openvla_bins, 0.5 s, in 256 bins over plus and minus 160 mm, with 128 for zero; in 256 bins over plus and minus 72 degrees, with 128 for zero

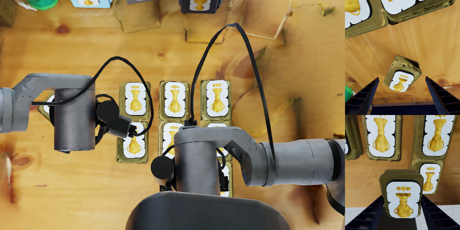R 42 152 1033, 0 18 98, 100 -4 1, 67. L -211 3 1072, -15 5 99, -28 95 -9, 91. Camera 1130, 0 -19 -98

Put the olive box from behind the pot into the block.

101 125 129 128 128 132 128 108 119 130 122 126 164 227
